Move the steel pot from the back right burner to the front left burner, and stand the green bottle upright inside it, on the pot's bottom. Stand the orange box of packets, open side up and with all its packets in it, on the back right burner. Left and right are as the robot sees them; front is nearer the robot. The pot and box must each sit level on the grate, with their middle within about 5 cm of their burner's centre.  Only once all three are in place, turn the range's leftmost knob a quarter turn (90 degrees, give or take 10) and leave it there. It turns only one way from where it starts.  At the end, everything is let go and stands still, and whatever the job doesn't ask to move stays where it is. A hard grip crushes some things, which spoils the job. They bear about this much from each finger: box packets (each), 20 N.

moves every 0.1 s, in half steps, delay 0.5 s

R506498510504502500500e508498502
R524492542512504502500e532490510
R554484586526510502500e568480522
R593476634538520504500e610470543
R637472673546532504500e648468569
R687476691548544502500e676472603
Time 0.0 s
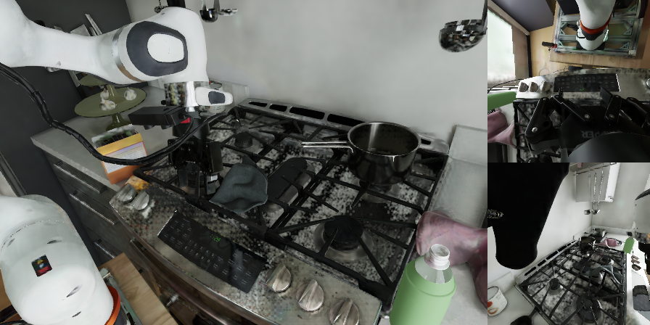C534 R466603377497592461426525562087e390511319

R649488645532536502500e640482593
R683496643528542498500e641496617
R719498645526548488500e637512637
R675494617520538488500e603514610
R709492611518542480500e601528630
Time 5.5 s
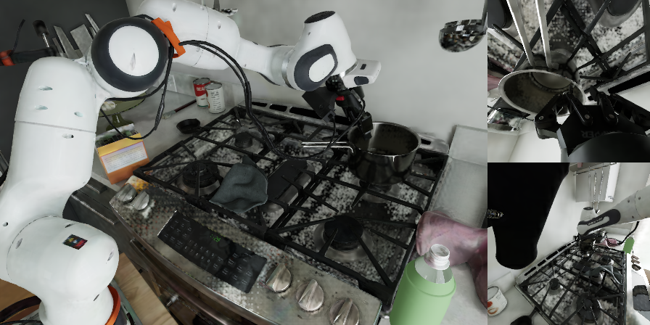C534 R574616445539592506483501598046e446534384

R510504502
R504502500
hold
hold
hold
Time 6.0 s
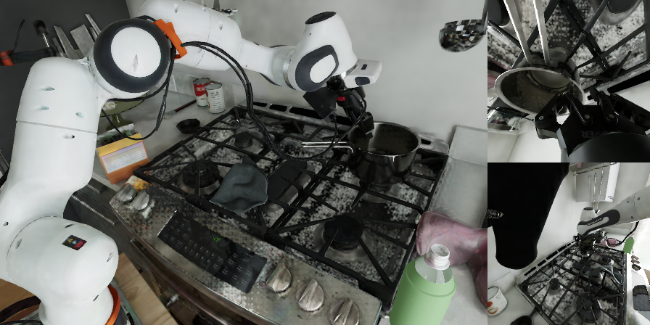C534 R575616446540591507482501598046e446535384

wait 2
R498498500500500500460
R498498500500500500460
R498498500500500500460
R498498500500500500466
R498500500500500500475
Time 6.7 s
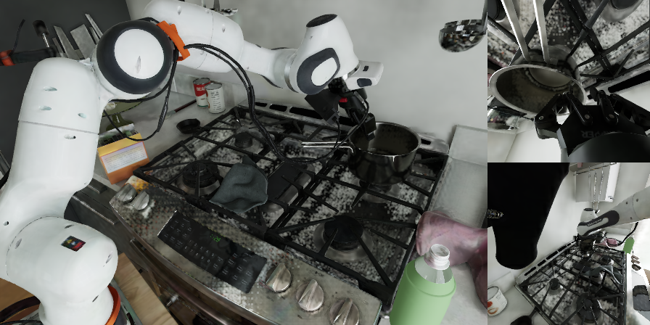C534 R576616446541591508481500598046e447535384

R498500500500500500484
R496500500500500500489
R496500500500500500489
R496500500500500500489
hold
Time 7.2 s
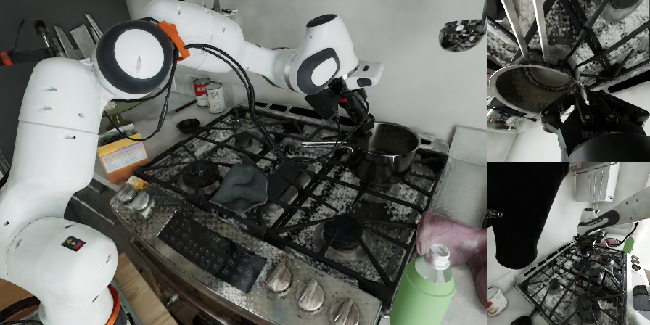C534 R576616446541591508481500598013e447535384

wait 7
R496482498
R496464498
R470434500
R442406502500498500490
R408386504498496502490
R384370501498494502490
R370366495500492502490
R364372491500492502490
R378392485500492502490
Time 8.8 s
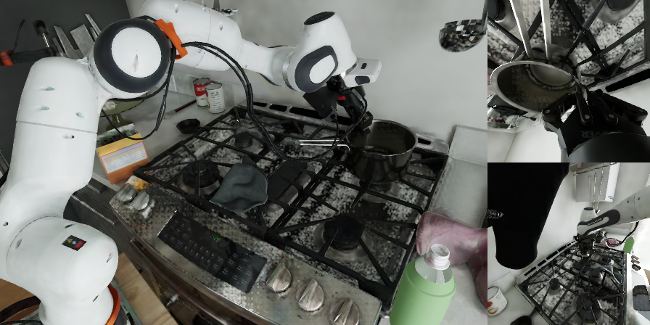C534 R574614447542591509480500598010e445533383

R394408483500494502490
R410420482500494502490
R440434480
R444434484498496498490
R442430488498494496490
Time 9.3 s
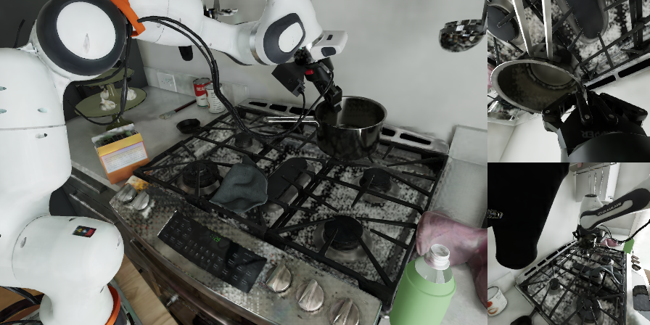C534 R553597453541590510475500597010e433521374

R434424494498494496490
R446428494
R442430494500494498490
R440432494500492496490
R430430496500490496490
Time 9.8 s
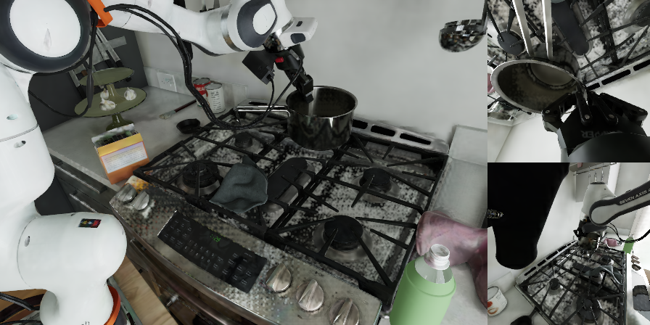C534 R535589453539591512471499596010e427513361

R446434496500492496490
R442436496500492496490
R440440496500490496490
R432442498500490496490
R448446498500492496490
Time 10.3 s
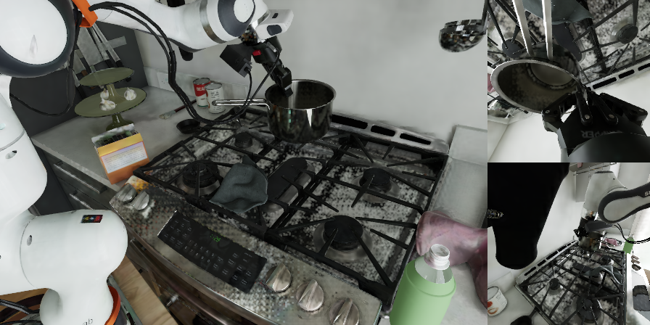C534 R521584455538591514466500594010e426510350

R444448498500492494490
R442452498500490494490
R434454500500488494490
R450456498500492494490
R448458498500492494490
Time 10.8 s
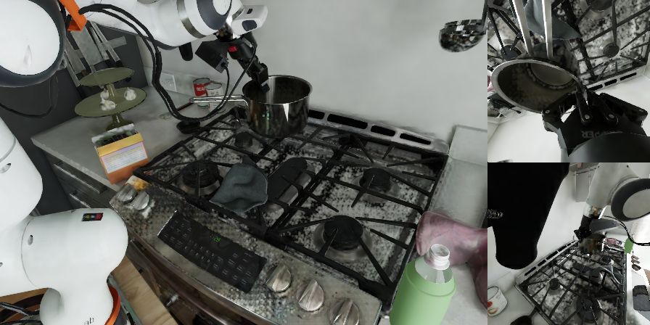C534 R505581458536592518458499591010e426508341

R448462498500490492490
R438466500500490492490
R454464500500492492490
R452466500500492494490
R450468502500494492490
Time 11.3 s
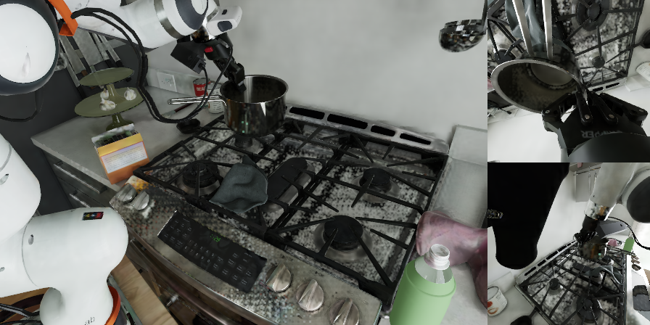C534 R490581460533592521450498587010e425508335

R442472504502492492490
R458470502502496492490
R454472504502496492490
R452472504502496492490
R444476506504496492490
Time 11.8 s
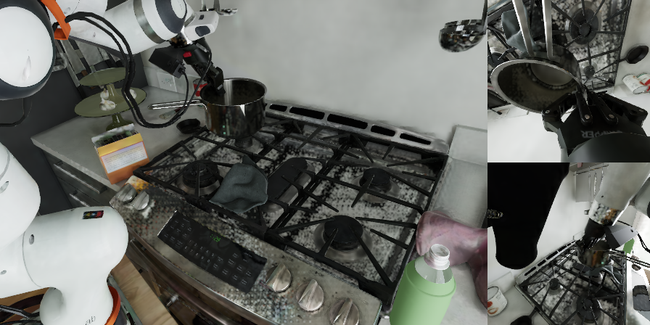C534 R475582462531592523443499582010e425508331

R458472506504498492490
R458478508504496494490
R456482508504492494490
R450488510506490494490
R462484510506492492490
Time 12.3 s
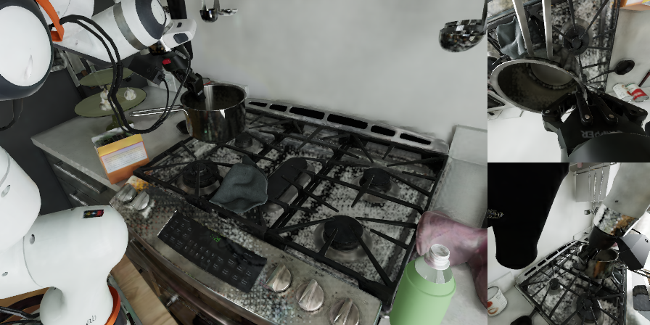C534 R460586463530592524438500578010e424508329

R462494512506484492490
R464502512506476494490
R468506512506472494490
R474514510506462494490
R480518512506454494490
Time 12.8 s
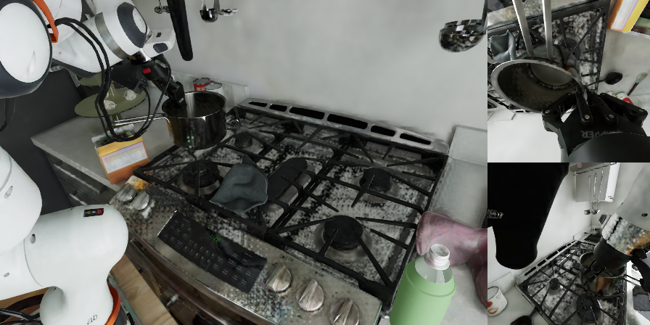C534 R446591463528592525433500574010e424508329

R492522512506448494490
R500522512506446494490
R510518512506448494490
R514512514506450496490
R518502518506458496490
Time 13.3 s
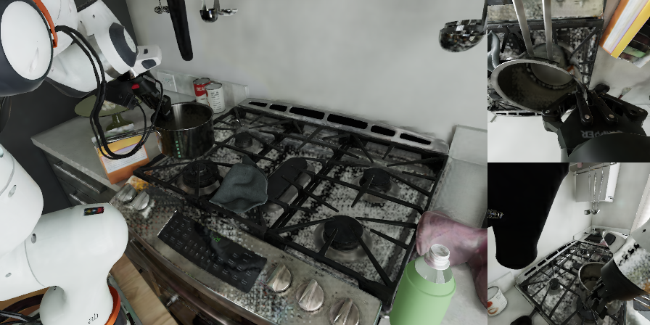C534 R434600463524592531421499562010e424508329

R518492520506466498490
R520486524506472498490
R520482526506478498490
R522482528508484496490
R522488528506490498490
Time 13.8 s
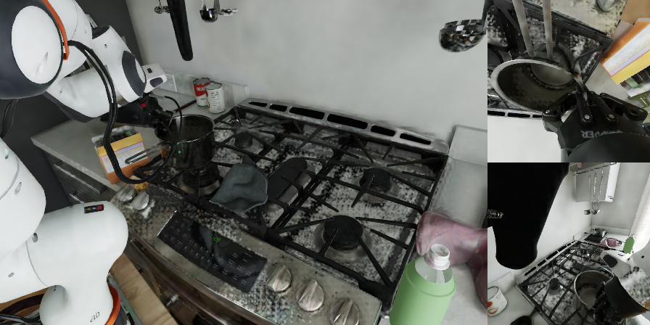C534 R429612462512592537405500531010e427508329

R524492526506496498490
R524498524
R524496524
R524502522
R524506522
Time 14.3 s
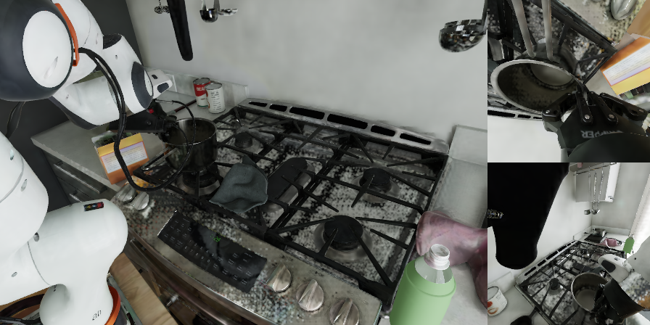C534 R429615462507592539402500518010e429508330

R526512520
R526510518
R526510518
R526508516
R526508514
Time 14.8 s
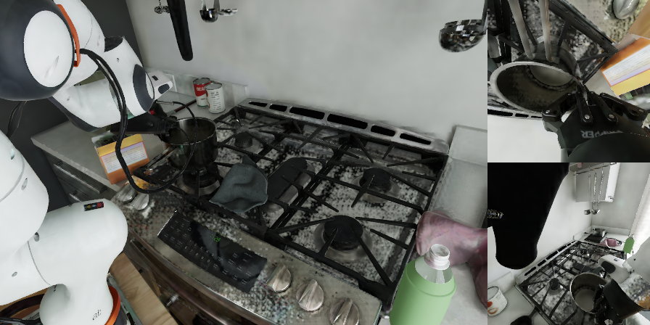C534 R429615462506591541401499516010e429508330

R526508514
R526508514
R526508514
R524508512
R522506512
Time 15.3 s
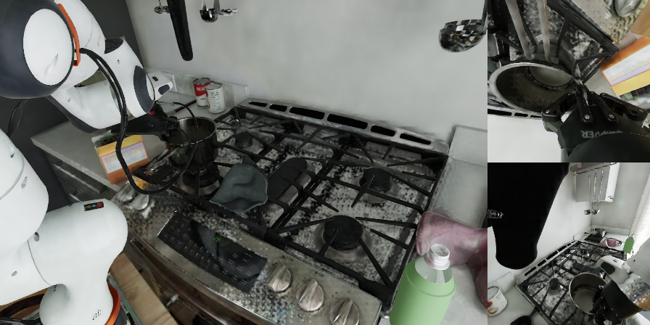C534 R428616463506591541401499516010e428508331

R520504510
R516504508
R514504504
R512504504
R512504504
R512504504
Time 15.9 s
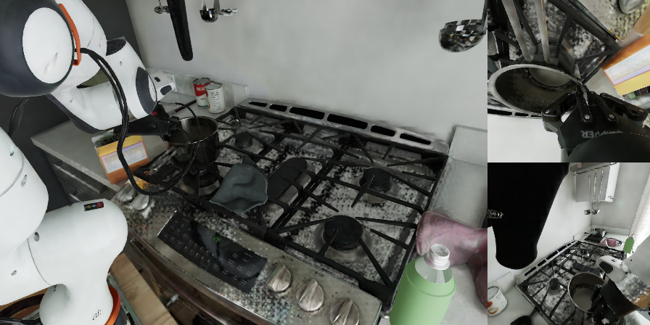C534 R430616464506590542401499516011e428508332

R512504502498500498540
R512502502498500498540
R510502502498500498540
R506496504498500498540
R498466494500500498540
R496440484500500498540
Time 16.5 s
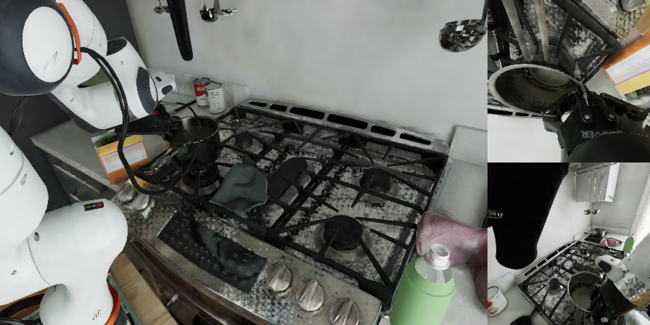C534 R430616464506590542401499516011e428508333

R490420470508506498540
R488406458516512496534
R472412452522522494525
R454426444524528492516
R432450444520530492508
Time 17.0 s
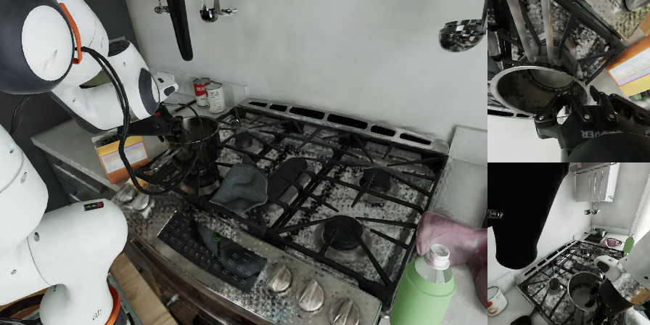C534 R432617464507591542401500517049e427508333

R422464450516528492500
R428476456512526492500
R432482458508524492500
R436486460506524492500
R434488460506524492500
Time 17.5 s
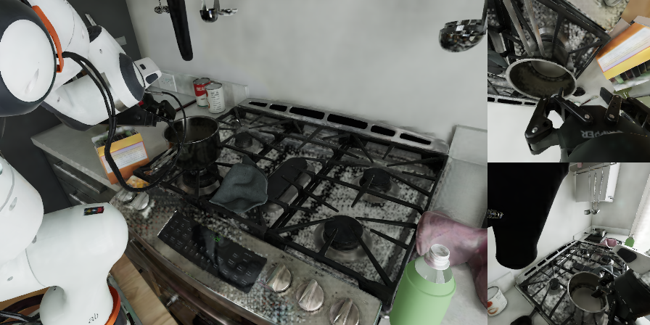C534 R425603462512585551403499524087e427509321

R462490468506518492500
R462494466506516490500
R460500466506516490500
R448504462506518490500
R464502468506514490500
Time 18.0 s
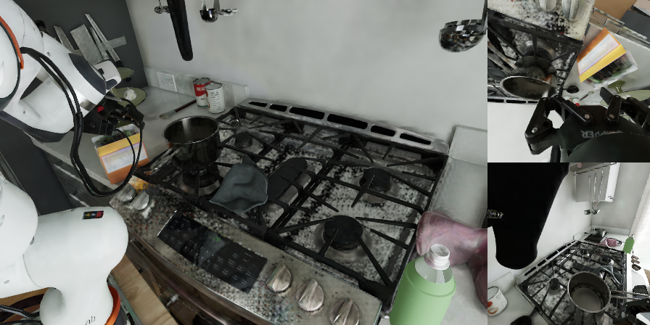C534 R406600457518582554406497535087e421509315

R464512468506514490500
R462520468506514490500
R450530466506516490500
R466524474506514490500
R466530476508514490500
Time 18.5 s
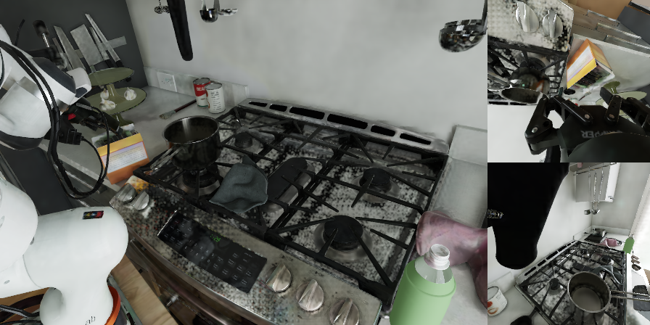C534 R393601453522581555409497541087e417509314

R466538478510516488500
R458546478510518488500
R456556484516520486500
R462554494518522484500
R474544504518520484500
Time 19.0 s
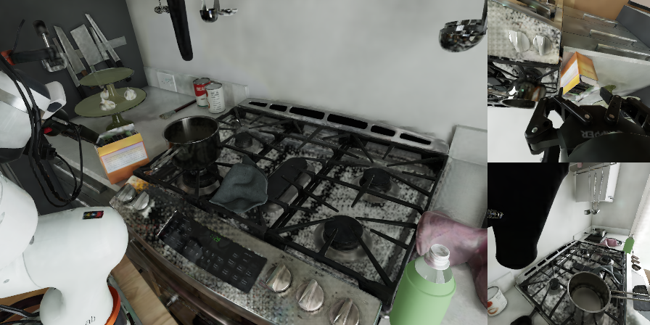C534 R381606447525580555411498545087e413509315

R484536518522520484500
R494528530524520482500
R498522534524520482500
R498514530520516486500
R500508532520514488500
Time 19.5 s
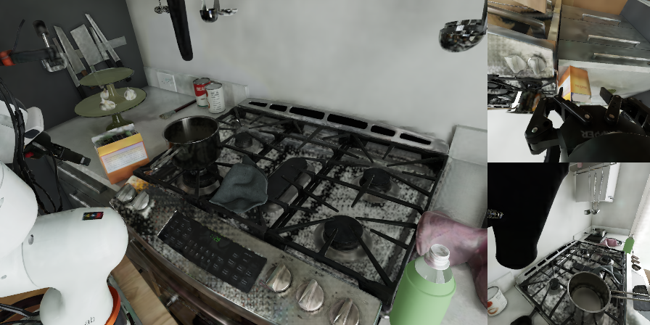C534 R370618441535575557415500552087e407508323

R506502534520514488500
R510498534522512486500
R510496532520512486500
R508496532520512488500
R508494534520512488500
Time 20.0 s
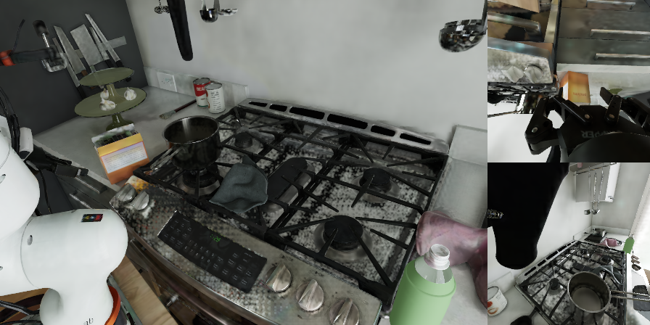C534 R368624442544567559419501559087e402507334

R506490530518508490500
R504486524514506494500
R504482520512504496500
R504478518512502496500
R506476516512502496500
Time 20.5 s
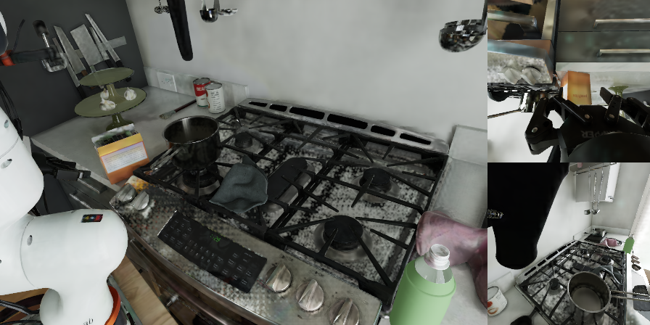C534 R368627445552560561423502564087e400509344

R506476516512502496500
R506480512510502498500
R504488508506500498500
R502494504
hold
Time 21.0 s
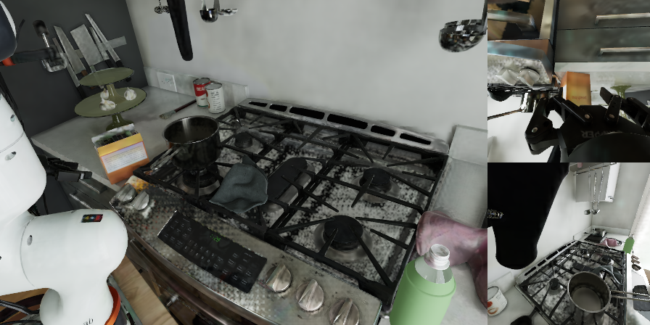C534 R368628447555557561425502566087e399510349

hold
hold
hold
R516504516
R532510534500496500500
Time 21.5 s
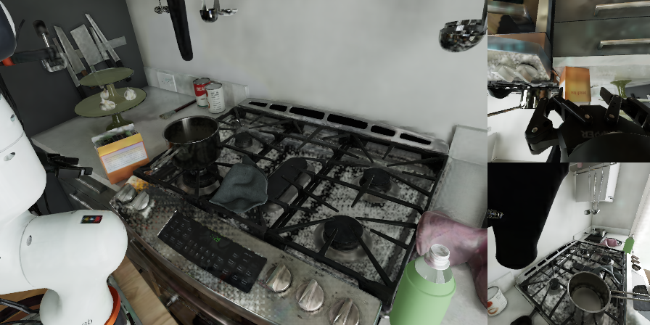C534 R369625449556553563425500566087e399510349

R536510536
R534514530
R524516520496500504500
R516514514496502504500
R504512514496502506500
R496510518498504506500
R492510522498508506500
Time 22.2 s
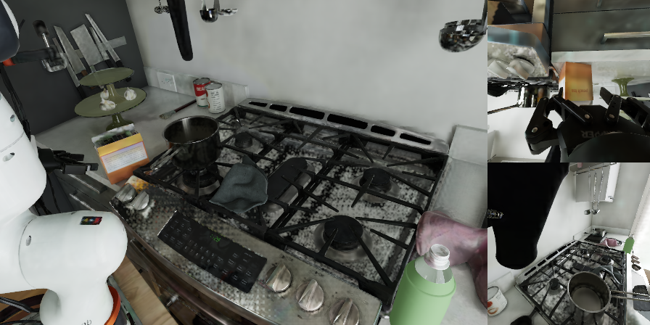C534 R373625453557551564425501566087e399510350

R492512522496512504500
R496512520496518502500
R498514518496524502500
R500514516496530504500
R498514512496532504500
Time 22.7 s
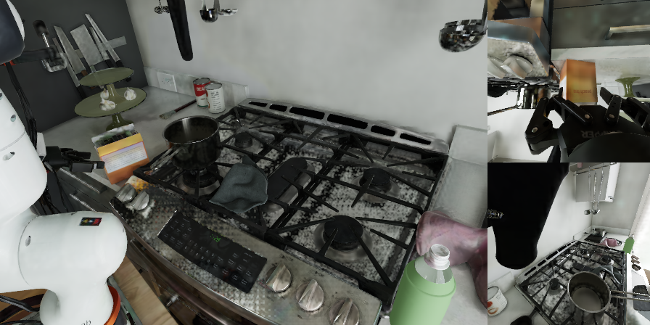C534 R376625456558551563426500567087e400510352

R498514510496532504500
R498514510496532502500
R500514510494528502500
R504514510494526502500
R508514512496518502500
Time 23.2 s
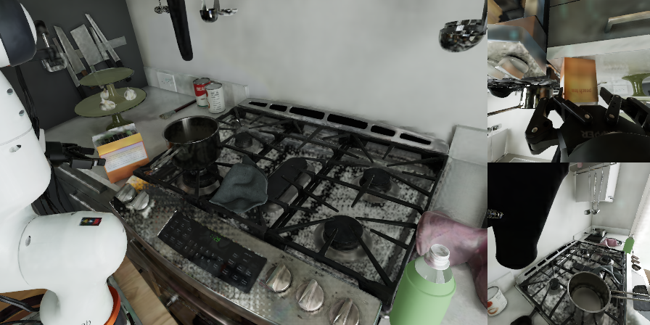C534 R377625460566551555436499577087e399513360

R512514510496514502500
R510512506496508502500
R510508504496506502500
R510506504496504502500
R512506506
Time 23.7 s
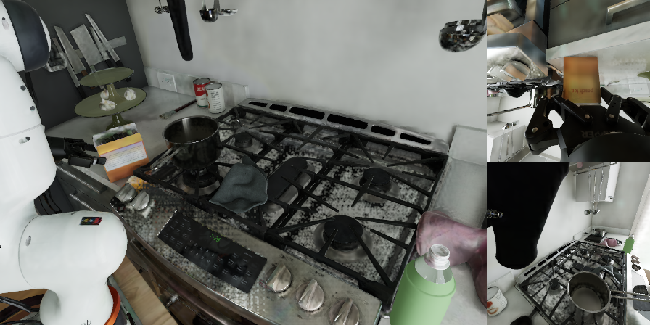C534 R379625462573552545448499585087e398516367

R512506506
R508506504
R502506502
R498506502
R498506500
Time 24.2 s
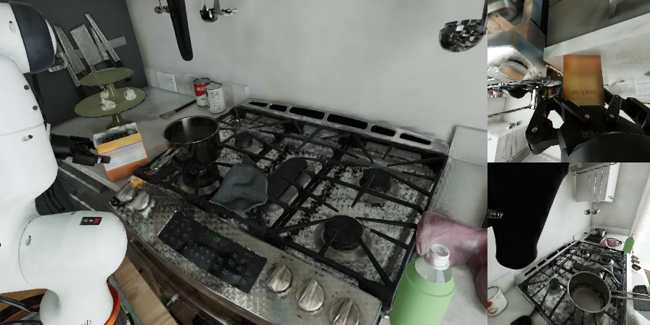C534 R381626464574552542451499587087e399517369

R498506502
R496506500
R494506500
R494504498
R494502498
R496500498
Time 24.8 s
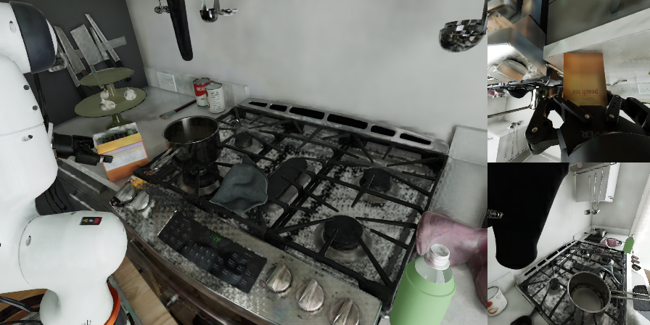C534 R383626465575552541452499588087e399517370

hold
hold
hold
hold
R502498500502500500460
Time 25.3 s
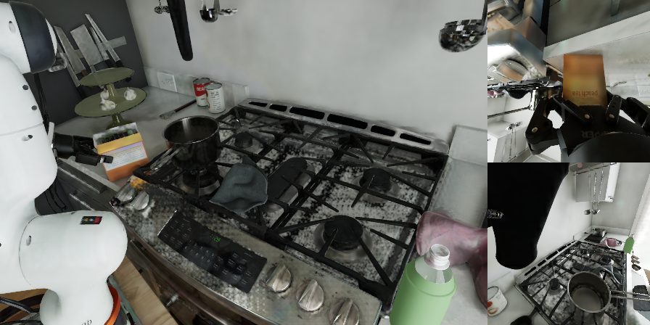C534 R383627465574553541452501588087e399517370

R502498500502500500460
R502500500502500500460
R502500500500500500460
R502500500500500500460
hold
hold
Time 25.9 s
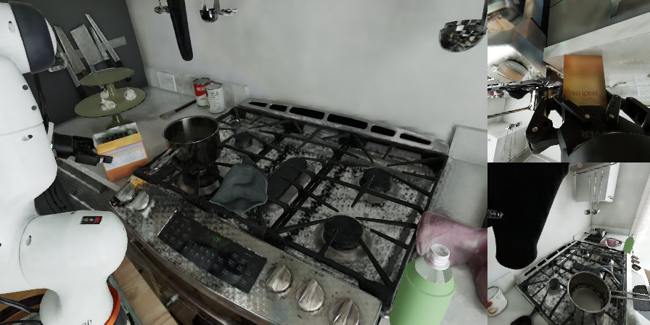C534 R382627465574553541452501587086e399517370

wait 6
R502480500
R502460500500496500490
R512414506500484500490
R524372510502472498490
R548340504502464498490
R568326492504460496490
R560370480504472494490
R574382468502474494490
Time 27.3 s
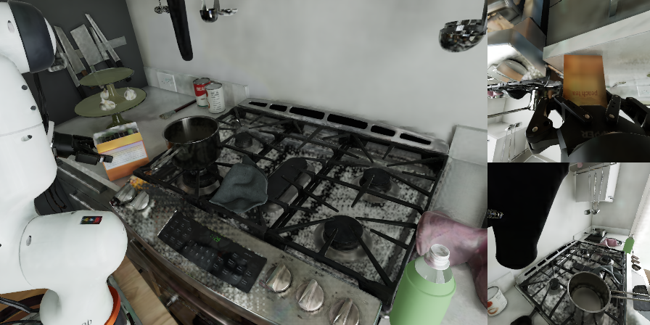C534 R382625466573554541451501587085e399516367

R580390466500472494490
R600390468500470494490
R620382465502472494490
R634390457502476494490
R638400453502478494490
